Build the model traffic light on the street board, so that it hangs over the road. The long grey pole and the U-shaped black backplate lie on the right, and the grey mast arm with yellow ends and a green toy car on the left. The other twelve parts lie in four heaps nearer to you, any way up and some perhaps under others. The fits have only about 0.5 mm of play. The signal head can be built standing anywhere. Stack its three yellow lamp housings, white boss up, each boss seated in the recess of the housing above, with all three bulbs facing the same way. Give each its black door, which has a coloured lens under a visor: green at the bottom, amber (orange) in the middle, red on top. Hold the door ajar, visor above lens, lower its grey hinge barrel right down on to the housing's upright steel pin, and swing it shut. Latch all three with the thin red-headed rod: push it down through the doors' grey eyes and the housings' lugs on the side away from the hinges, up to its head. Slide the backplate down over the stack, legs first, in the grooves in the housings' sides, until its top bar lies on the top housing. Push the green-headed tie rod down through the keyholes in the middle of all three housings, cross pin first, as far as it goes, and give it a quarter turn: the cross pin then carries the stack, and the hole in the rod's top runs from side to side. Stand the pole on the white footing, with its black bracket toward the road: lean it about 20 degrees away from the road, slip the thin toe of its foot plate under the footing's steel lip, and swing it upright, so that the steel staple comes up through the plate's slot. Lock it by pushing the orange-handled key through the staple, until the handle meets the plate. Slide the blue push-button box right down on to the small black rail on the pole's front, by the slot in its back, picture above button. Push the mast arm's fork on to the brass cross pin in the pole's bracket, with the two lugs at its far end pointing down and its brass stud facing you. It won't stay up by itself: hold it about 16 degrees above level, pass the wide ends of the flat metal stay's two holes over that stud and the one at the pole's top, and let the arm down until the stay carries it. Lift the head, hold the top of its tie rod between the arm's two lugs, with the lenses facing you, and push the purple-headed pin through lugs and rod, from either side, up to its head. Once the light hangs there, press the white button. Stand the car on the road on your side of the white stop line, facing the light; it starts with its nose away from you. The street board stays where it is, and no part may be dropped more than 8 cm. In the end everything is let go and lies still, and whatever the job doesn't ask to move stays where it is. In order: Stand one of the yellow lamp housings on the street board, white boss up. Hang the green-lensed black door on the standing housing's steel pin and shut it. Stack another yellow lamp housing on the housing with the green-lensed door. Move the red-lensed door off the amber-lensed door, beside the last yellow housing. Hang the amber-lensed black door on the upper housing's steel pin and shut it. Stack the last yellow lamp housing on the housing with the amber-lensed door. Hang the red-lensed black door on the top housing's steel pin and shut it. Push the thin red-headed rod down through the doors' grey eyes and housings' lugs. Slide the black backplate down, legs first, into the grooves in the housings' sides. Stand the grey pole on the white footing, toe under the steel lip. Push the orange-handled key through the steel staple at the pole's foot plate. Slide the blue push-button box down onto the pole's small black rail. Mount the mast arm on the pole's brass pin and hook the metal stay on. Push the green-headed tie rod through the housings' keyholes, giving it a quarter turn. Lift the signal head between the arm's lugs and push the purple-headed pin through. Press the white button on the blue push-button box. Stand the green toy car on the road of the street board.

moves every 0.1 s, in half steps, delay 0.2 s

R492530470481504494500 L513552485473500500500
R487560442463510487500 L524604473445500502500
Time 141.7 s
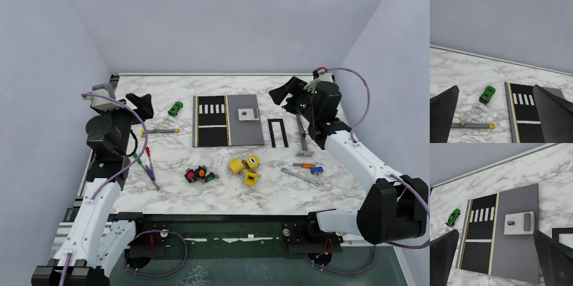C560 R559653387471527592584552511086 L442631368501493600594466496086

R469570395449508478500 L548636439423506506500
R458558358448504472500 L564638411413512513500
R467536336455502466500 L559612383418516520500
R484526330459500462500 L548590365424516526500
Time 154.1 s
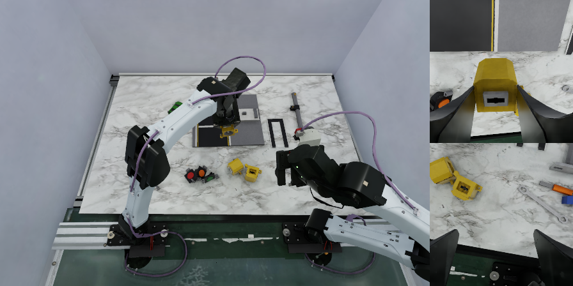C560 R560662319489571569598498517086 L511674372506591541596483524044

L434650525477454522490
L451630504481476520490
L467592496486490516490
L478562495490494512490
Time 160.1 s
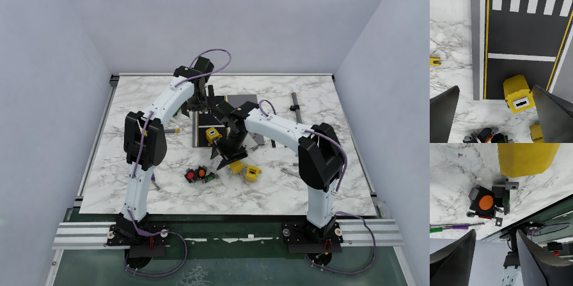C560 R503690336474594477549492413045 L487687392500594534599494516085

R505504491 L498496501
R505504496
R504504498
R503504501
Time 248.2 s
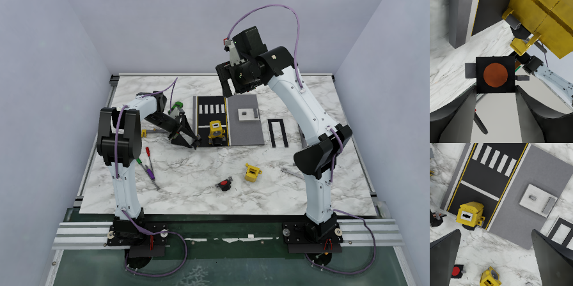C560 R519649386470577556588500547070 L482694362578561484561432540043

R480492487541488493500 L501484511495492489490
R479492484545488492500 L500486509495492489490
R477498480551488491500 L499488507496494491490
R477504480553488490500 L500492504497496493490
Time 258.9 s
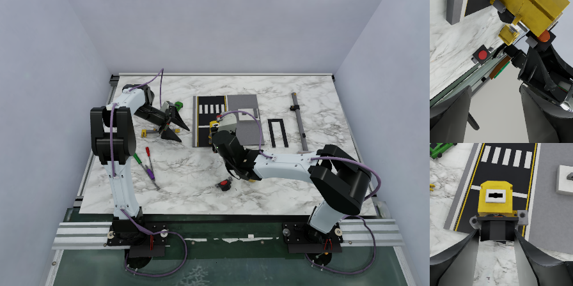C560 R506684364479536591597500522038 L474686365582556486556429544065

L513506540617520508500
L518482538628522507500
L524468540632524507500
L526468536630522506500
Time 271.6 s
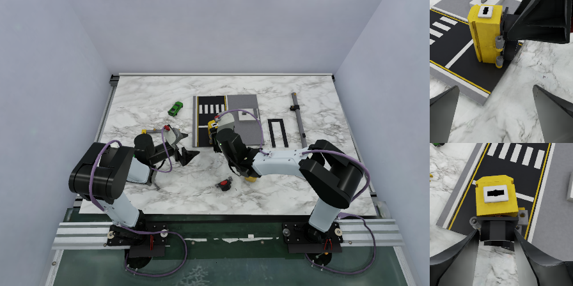C560 R505690367470537588594496534037 L482690359584512554554497416085

R495498504
R495496504
R495496504
R497496504
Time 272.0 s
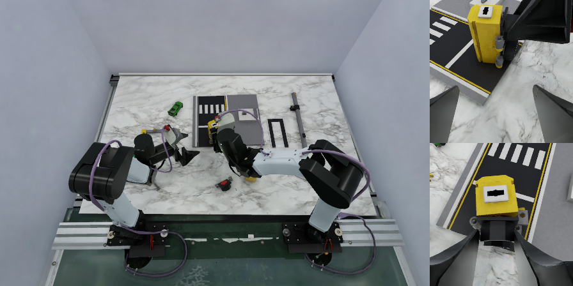C560 R505690367469537588594496534037 L483690359584512554554497416085

R497496504
R497496504
R497498504
R497498504
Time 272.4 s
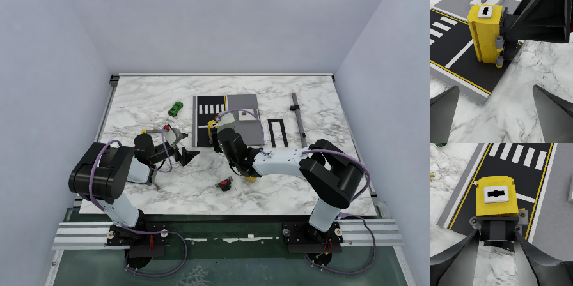C560 R505690367469537587594497535037 L483690359584512554554497416085

R497498504
R496496502
R496496502
R494496501500494500490
R491496500500488500490
R491496500500484500490
R493496499500482500490
R498496501500486500490
R504496503500488500490
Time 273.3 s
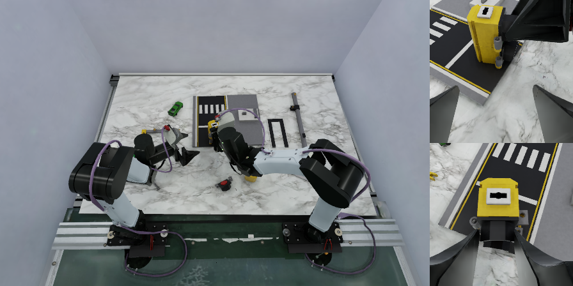C560 R504690368465537586592497539037 L483690359584512554554497416085

R504496500499492498490
R504496498
R502496495
R504496494
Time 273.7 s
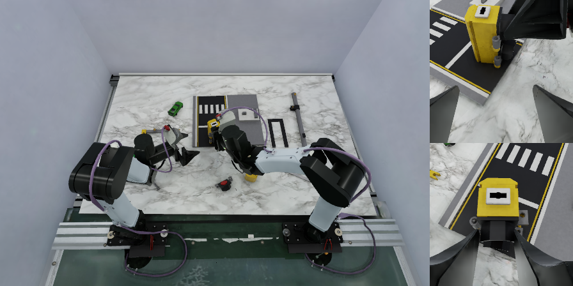C560 R504690369461537584590498543037 L483690359584512554554497416085

R505496496
R505496496
R505496496
R503496496
R501498497
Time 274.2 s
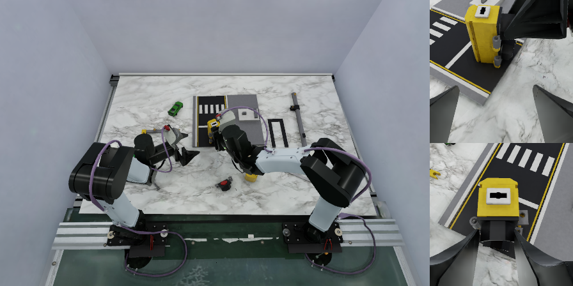C560 R505690369461537584590497543037 L483690359584512554554497416085

hold
hold
hold
R500498500500500500518
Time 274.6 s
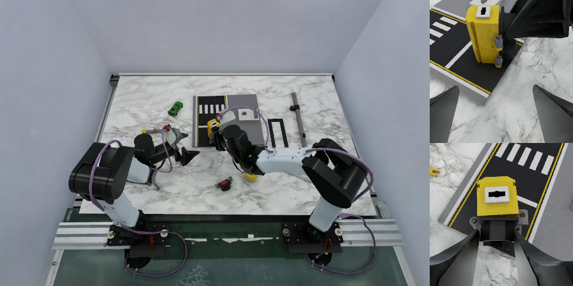C560 R505690368461538584590497544037 L483690359584512554554497416085

R498496501500500500518
R498494501500500500517
R498490501
R496486502
R497482504
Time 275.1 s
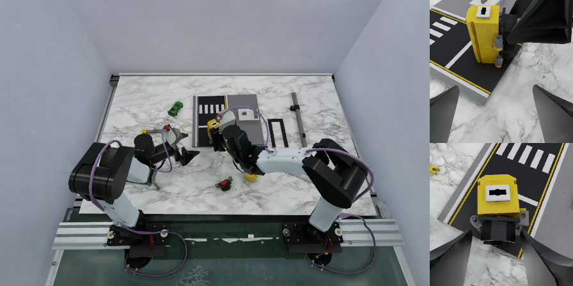C560 R505690368461539583590496544054 L483690359584512554554497416085

R514488473494502496500
R533496444484504490500
R558502405463508489500
R576510377446514489500
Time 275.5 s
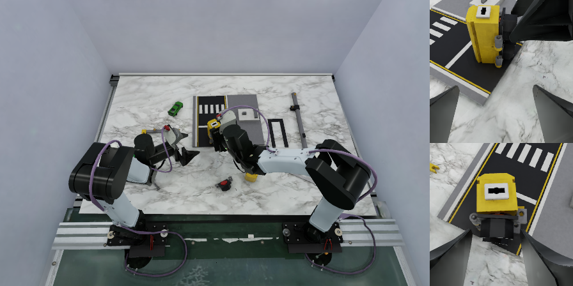C560 R508689366461541582590495544054 L483690359584512554554497416085

R581526369429524490511
R585544372416532492511
R582552380409542491508
R575538388407550492500
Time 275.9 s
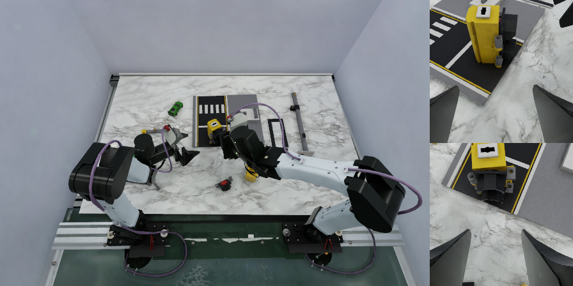C560 R518686350468561573592503539064 L483690359584512554554497416085

R566516399417556494500
R563502409423562493500
R555502422433560490500
R546504435440556491500
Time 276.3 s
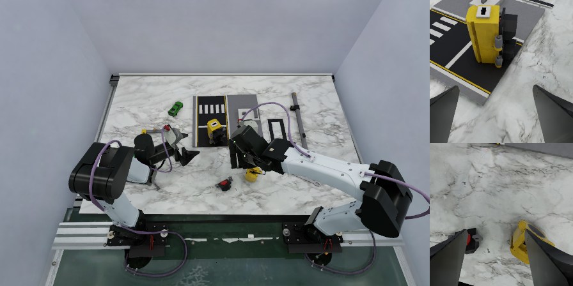C560 R527688336483586549598511516065 L483690359584512554554497416085

R538512446447550488500
R535518452453546485500
R525518464462540485500
R516512474468536489500
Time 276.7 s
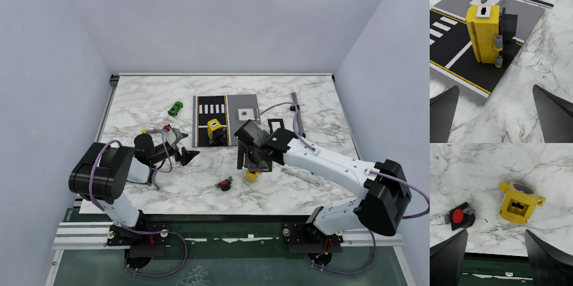C560 R533687328494595530599509492065 L483690359584512554554497416085

R509520487476530492500
R504528498481526494500
R505536502488518493500
R506544504488512490500
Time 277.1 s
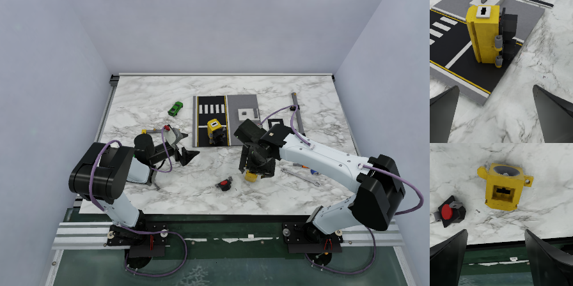C560 R535689326500598519598504479065 L483690359584512554554497416085

R505538502491508491500
R506534499493508490500
R507528497494506492500
R507524497494506492500
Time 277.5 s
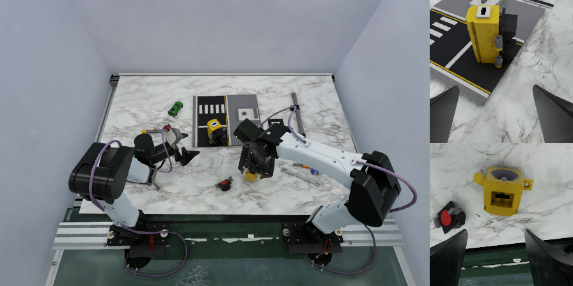C560 R535691326501598518597503476065 L483690359584512554554497416085

R507524497494506492500
R507522497494506492500
R507520497494506492500
R508514498495504494500
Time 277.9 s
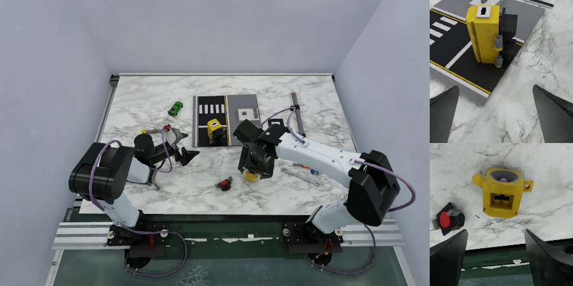C560 R535692326502599517597502476065 L483690359584512554554497416085

R506506499
R504500500
R504498500
hold
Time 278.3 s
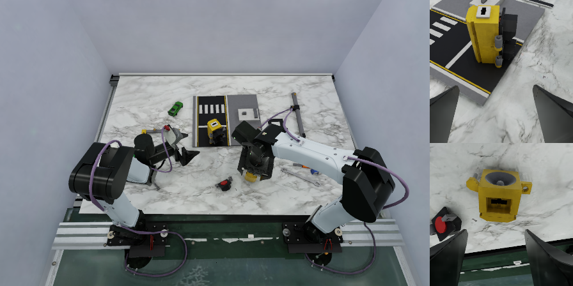C560 R535694326504599515597500474065 L483690359584512554554497416085

hold
R503528505503508496500
R506556508502516495500
R508570512502514495500
R503568516504510498500
R494538521508506503500
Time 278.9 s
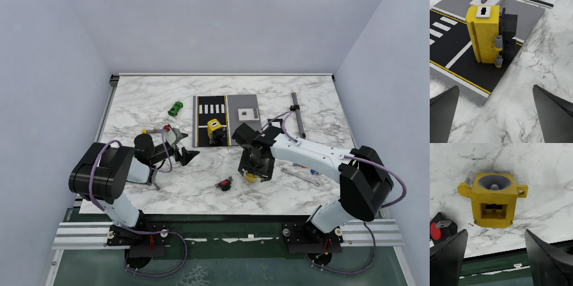C560 R537701325509599512595495469065 L483690359584512554554497416085

R490516520509502505500
R490504516508500503500
R493502512505500502500
R495502509
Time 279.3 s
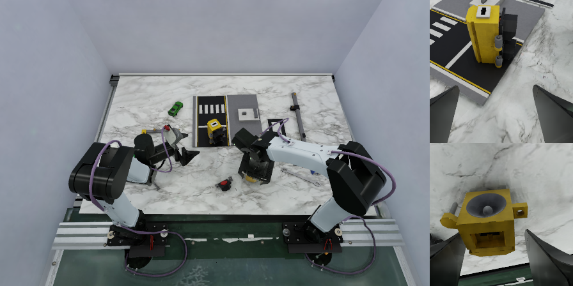C560 R537705327508599513594497467065 L483690359584512554554497416085

R496502506
R498500505503500501460
R497500504503500501460
R499498503502500499460
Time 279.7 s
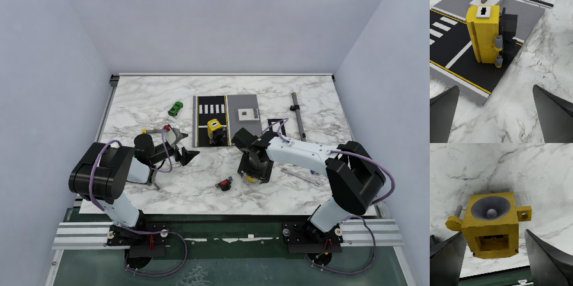C560 R537706328508599514594497467054 L483690359584512554554497416085

R500500500502500499460
R500498500500500500460
R499498498500500500460
R499474498
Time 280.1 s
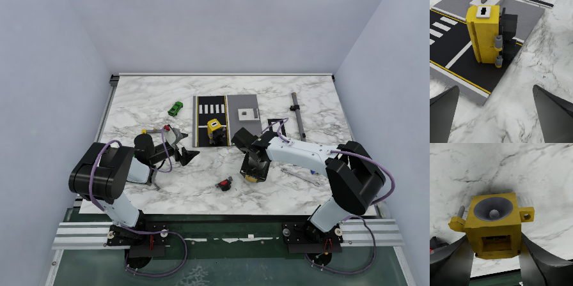C560 R537706328508599515594497467044 L483690359584512554554497416085

R499450498
R497426499
R493402503
R491414504504498505490
R496436502504498505490
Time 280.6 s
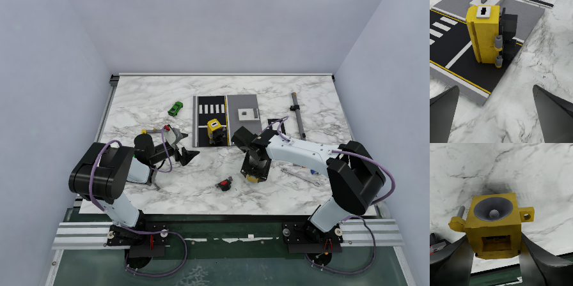C560 R537701328510599513594495466044 L483690359584512554554497416085

R503460496
R503472496
R498472501
R495472503504498505490
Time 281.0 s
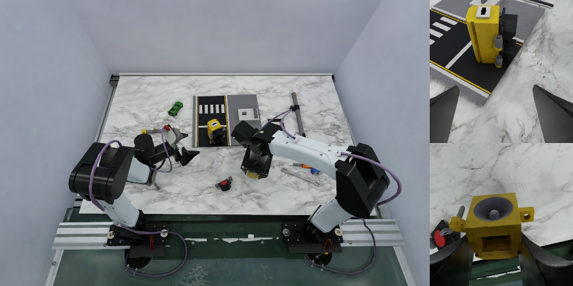C560 R537697328510599513594495466044 L483690359584512554554497416085

R494474505505498506490
R492478506505498506490
R495488503
hold
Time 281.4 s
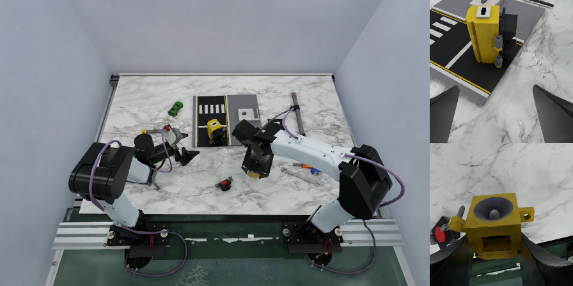C560 R537694328508598515594498466044 L483690359584512554554497416085

hold
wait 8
R474482515507478510490
R450460531517454521490
R417432554533432535490
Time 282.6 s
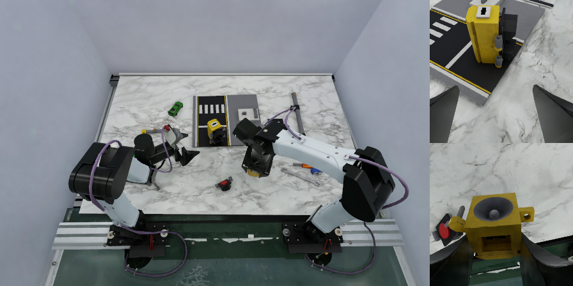C560 R537693328507598516595498468044 L483690359584512554554497416085

R389412569548418548490
R377400577560414551490
R372394580569416551490
R370394581577420549490
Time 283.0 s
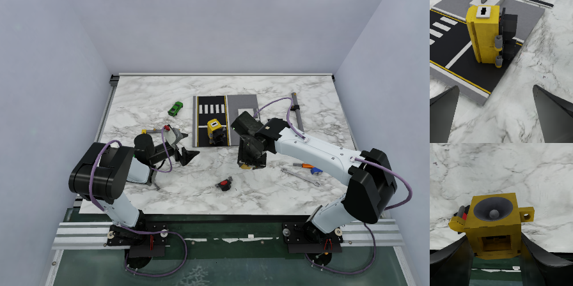C560 R527685335485594529599515500044 L483690359584512554554497416085

R370396581584422548490
R375400576591426545490 L485512474487498500500
R382410568593432541490 L469520450470496499500
R396434555588440535490 L455534417445488496500
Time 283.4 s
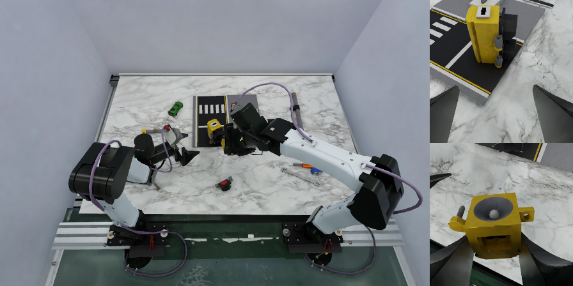C560 R512673345455576547587526542044 L483690359584512554554497416085

R403444547585446532490 L445548396422480491500
R415456541576456528490 L453560394402476485500
R424466535568462525490 L460572399386476480500
R430478530560468522490 L471568412378476477490
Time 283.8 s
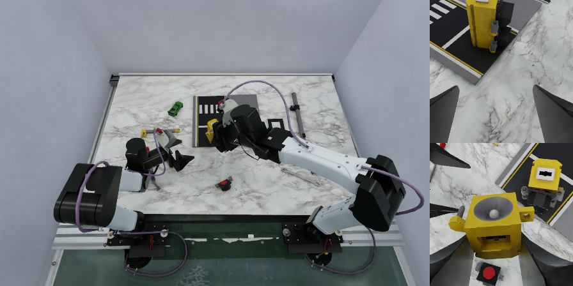C560 R501670351435552555570514570044 L475689349579520558561481423085

R439488525554472520490 L478556417372476475490
R443492521551474518490 L486522431376476474493
R447490519551476518490 L492496437380474472500
R450488516546478518490 L496480437381474471500
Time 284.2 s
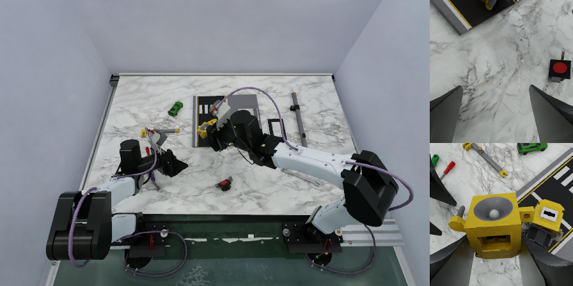C560 R495671356426537557561500579044 L470695342575540553566444450076

R454492511544480517490 L499468434380474472500
R460492508539482517490 L503452438380474472500
R462492505537482516490 L506440444379474470500
R468494502534484515490 L508430452377474471500
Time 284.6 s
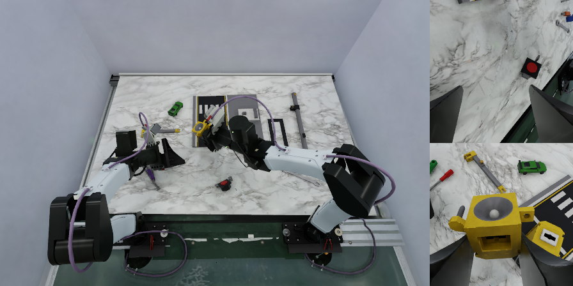C560 R490674359422526556555488583044 L469688340574554541563423488076

R470496501531486514490 L509422458375474472500
R474498497527488514490 L510414471375474472500
R478500495521488512490 L512408479376474474500
R481498494521488512490 L514410497377476475500
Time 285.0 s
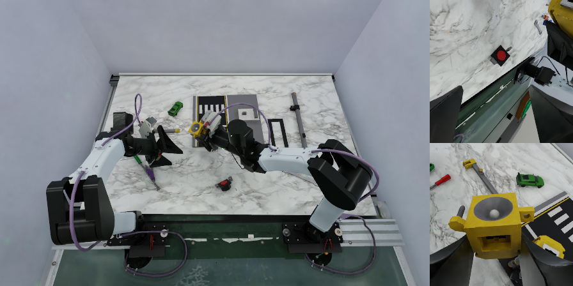C560 R487676361419519555552479583044 L468678341575562521555423532076

R482496495520488513490 L515412513380478478500
R482498495520490513490 L517436539390482480500
R484500494519490511490 L518456556401486484500
R489512492512492507490 L522496567418490487500
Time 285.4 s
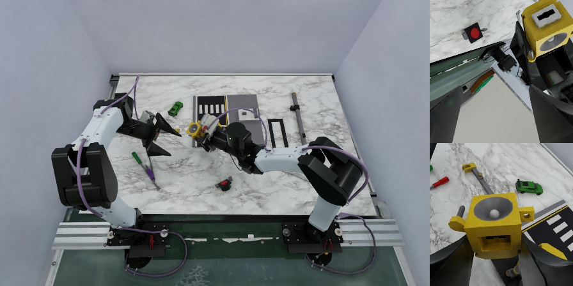C560 R485678362417514554550475583044 L468668349578562501546442568076

R492524488507492505490 L526524576434494488500
R494520487505492506490 L533536550451498491500
R493512486505492506490 L535536532463500492500
R495502485506494508490 L529512504471498492500
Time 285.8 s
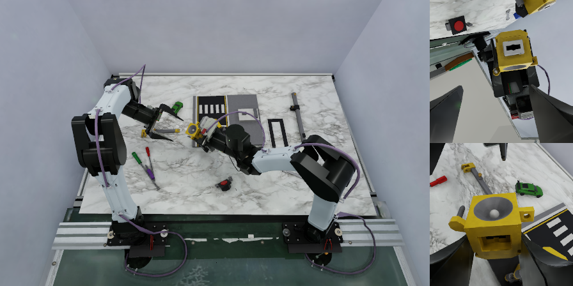C560 R484681362417513554549473583044 L470673364580559487543460581076

R494492487506494508490 L520494495479496493500
R494492487506494508490 L514486491480496492500
R497494488506494508490 L510486493483496493500
R495494489506494508490 L510486493483496493500
